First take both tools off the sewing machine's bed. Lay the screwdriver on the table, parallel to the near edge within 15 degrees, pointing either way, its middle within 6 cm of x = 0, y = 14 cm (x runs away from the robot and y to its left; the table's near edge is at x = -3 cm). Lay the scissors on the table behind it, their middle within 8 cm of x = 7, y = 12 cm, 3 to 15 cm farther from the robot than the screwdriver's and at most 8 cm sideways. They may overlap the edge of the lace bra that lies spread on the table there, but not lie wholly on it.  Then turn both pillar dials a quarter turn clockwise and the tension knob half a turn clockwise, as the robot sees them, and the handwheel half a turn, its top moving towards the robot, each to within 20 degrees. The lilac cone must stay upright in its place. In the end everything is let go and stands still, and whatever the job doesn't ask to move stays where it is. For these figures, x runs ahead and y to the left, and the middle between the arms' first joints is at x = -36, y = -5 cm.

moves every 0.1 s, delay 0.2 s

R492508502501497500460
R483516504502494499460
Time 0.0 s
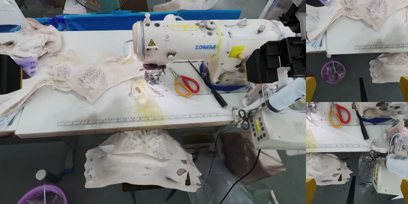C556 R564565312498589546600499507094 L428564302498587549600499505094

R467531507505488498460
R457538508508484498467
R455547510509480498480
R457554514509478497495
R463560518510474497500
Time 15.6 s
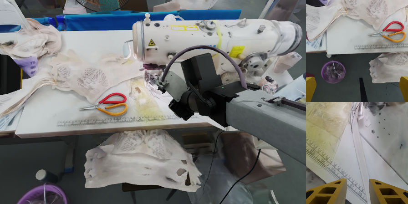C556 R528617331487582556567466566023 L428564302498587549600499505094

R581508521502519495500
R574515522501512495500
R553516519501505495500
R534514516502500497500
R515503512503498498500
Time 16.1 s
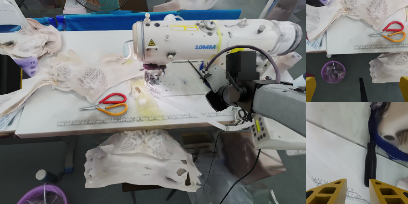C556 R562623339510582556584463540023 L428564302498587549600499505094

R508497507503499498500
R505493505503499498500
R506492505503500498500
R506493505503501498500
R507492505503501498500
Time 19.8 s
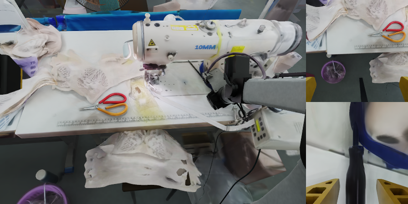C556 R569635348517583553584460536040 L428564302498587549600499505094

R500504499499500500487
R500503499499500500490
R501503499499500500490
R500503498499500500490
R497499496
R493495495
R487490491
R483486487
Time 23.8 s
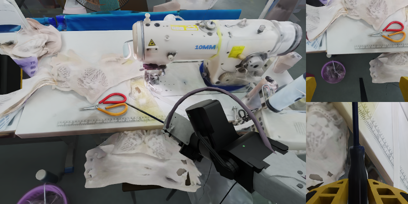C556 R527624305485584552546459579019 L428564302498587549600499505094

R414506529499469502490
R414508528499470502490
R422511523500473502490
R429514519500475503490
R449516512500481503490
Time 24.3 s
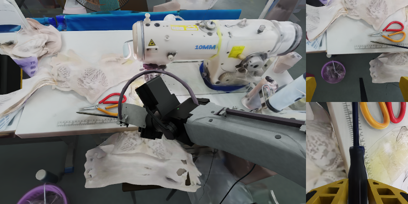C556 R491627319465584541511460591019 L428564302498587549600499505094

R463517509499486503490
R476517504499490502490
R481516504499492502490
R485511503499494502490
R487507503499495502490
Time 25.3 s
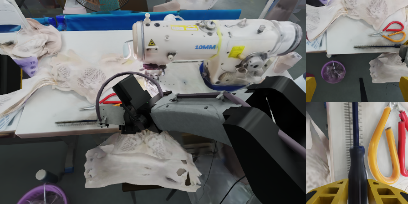C556 R479635322459584535497460592019 L428564302498587549600499505094

R494502500499497501490
R497502499
R499502499
R501502499
R501502499
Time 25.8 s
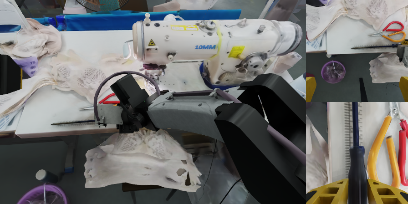C556 R477635323456583534495460592019 L428564302498587549600499505094

R501502499
R501502499
R501502499
R501502499
R501502499
R501502499
R501502499500501500514
R501502499500501500511
R502501499500501500507
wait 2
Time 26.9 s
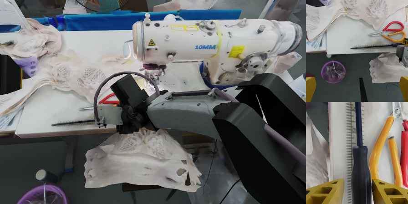C556 R477636323456584533494461592030 L428564302498587549600499505094

hold
R504494498
R506488496
R512476493
R516464491
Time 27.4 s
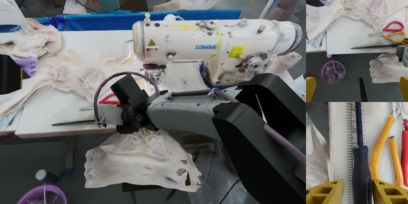C556 R477636323456584533495461592030 L428564302498587549600499505094

R532451494500504501500
R547446497499508502500
R566458504497515502500
R576473510496519501500
R582489511493521500500
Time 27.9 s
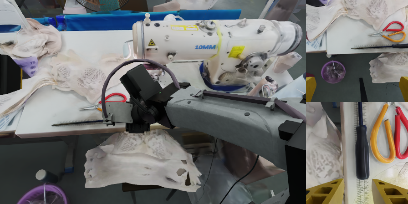C556 R488623318460586531498466594030 L428564302498587549600499505094

R582497510491522500500
R581499511491522501500
R580499511492522501500
R576503511493520500500
R572507512494519500500
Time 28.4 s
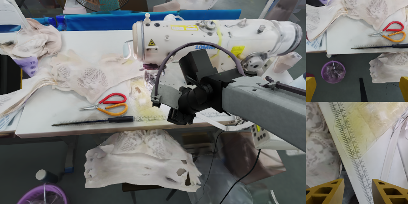C556 R523621323472591530530478593030 L428564302498587549600499505094

R549514512496513500500
R529521511497508500500
R512513508
R507506503
R506502500
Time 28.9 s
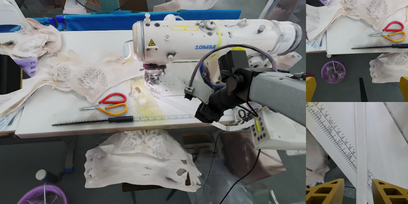C556 R545626327479594529551485585030 L428564302498587549600499505094

R505501500
R505501500
R503502500
R502502500
R501501499
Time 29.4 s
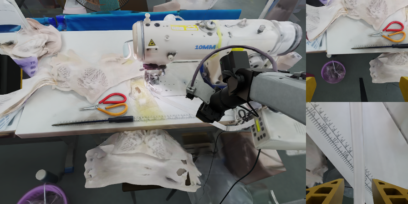C556 R546627327480594529552485584030 L428564302498587549600499505094

hold
hold
hold
R498508502499500500506
R496516505500500500506
R495521505
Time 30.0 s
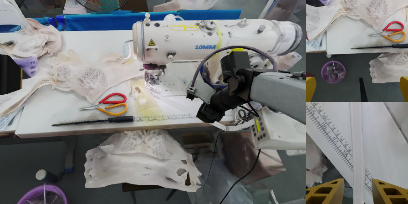C556 R546627327479593529552485584031 L428564302498587549600499505094

R494520502
R494516503
R493514503
R494509502
R495505500
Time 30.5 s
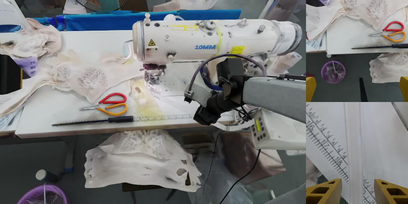C556 R546635330479593529552485584035 L428564302498587549600499505094

R495501500
R495500500
R495500500
R496500500
R497500500
hold
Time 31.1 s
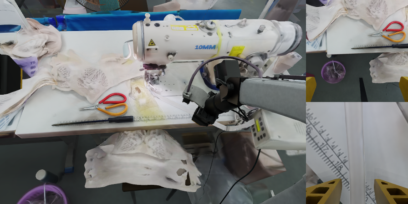C556 R545637330479593529552486584035 L428564302498587549600499505094

hold
hold
hold
hold
hold
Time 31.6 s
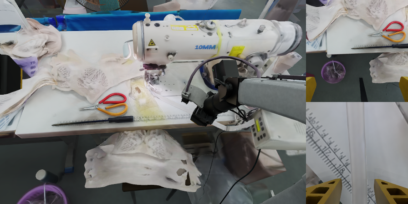C556 R544637330479593529552486584035 L428564302498587549600499505094

hold
hold
hold
R501501499498500501477
R501503499497500502477
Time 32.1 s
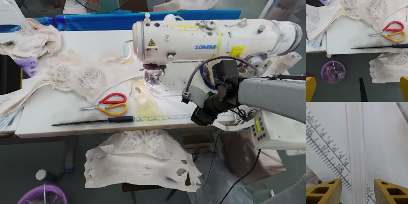C556 R545637330479594529552486584035 L428564302498587549600499505094

R501503499496500502489
R501502500496500503500
R501501500497499502500
R500501500498499502500
R500501500498499502500
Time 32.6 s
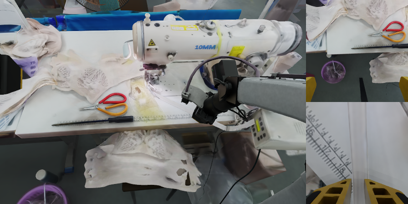C556 R545637330479594527552487584013 L428564302498587549600499505094

R500501500498499502500
hold
hold
hold
hold
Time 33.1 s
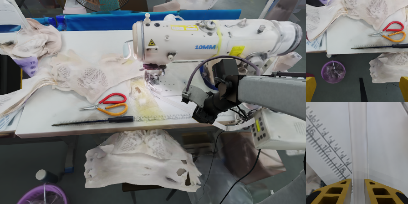C556 R545637330478594525552489585012 L428564302498587549600499505094

hold
hold
R500501500500500500518
R500501500500500500518
R501501500500501500508
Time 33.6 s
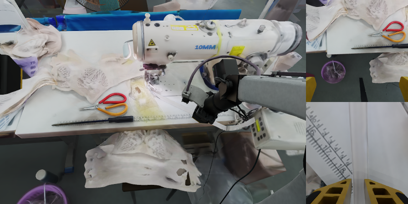C556 R544637330477594525552490585017 L428564302498587549600499505094

hold
hold
hold
R501501500499500500500
R502502500498500501500
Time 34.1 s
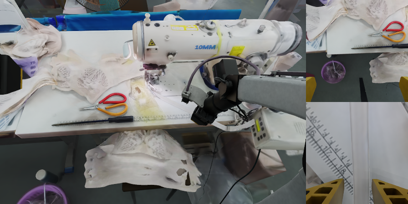C556 R544637330476594525552491585030 L428564302498587549600499505094

R502503501497500501500
R502504502496500502500
R502504502
R502504502
R502503501
R502503500
